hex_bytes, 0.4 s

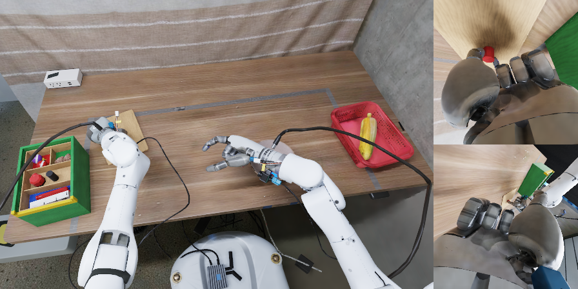R -22 675 378, -83 48 -28, 16 -26 -95, 69, tips -59 -123 235, -55 -205 235, -20 -142 134, 1 -143 131, 21 -149 124. L -375 824 587, 8 96 26, -95 -1 31, 24, tips -64 149 218, -64 182 219, -32 149 122, -11 150 120, 9 156 113. Camera 850, 0 84 54, 100 0 0

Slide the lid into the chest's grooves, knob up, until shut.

8008008008008008003DC80080080080080080080080080080080080080080080073480650C7FD8017FEFFF800800800800800800800800800800800800800800800
